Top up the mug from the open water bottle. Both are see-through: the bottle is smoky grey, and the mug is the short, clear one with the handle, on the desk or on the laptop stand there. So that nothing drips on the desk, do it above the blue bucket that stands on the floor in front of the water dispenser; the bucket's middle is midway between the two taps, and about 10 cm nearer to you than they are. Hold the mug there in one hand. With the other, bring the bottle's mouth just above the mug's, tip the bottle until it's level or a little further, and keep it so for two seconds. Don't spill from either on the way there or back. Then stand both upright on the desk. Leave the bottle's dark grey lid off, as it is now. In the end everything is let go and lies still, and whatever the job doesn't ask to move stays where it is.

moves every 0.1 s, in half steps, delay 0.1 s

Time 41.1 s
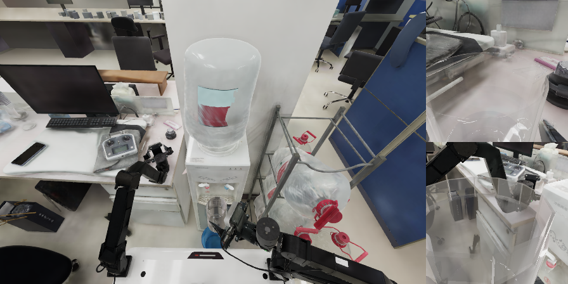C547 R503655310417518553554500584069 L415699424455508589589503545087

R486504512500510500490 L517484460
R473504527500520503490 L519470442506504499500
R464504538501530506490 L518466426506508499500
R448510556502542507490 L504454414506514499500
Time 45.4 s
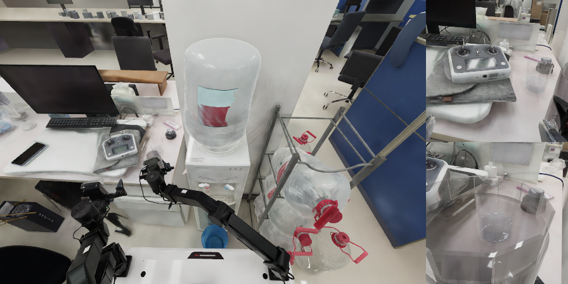C547 R425688391467514593594499533069 L389668351488510599599499512087

R502506501
R500506500
R500506500
R502504501
R500504500
R500504500
R500504500
R500504500
R500504500
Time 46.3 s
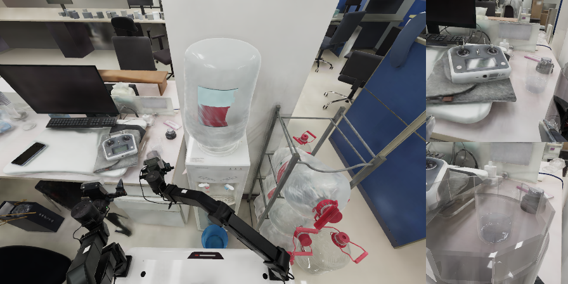C547 R425688391468515593594499533069 L389668351488510599599499512087

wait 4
R500502500500498500520
R502502501500498500520
R500502500500498500517
R494484498502498507500
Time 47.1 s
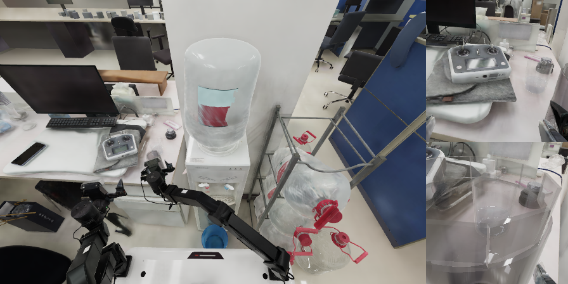C547 R427692391469517593594496533087 L389668351488510599599499512087

R492478497502498507500
R492480497502498507500
R494482498
R499484492
